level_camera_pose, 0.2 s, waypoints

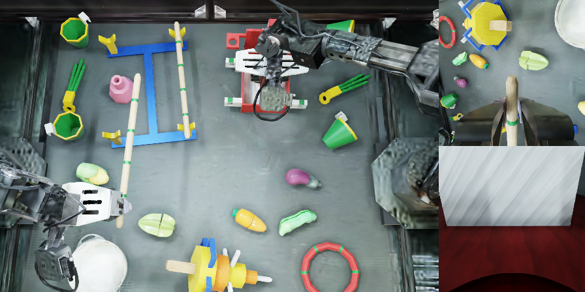R 112 853 389, -1 100 2, 100 1 -4, 26. L -167 703 76, 48 88 -3, -88 48 5, 9. Camera 908, 0 97 26, 100 0 0
R528713347499600502600501496026 L458676269548588497412548505009

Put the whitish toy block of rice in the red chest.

R528714347500600501600500495000 L458675269548588497412548505000
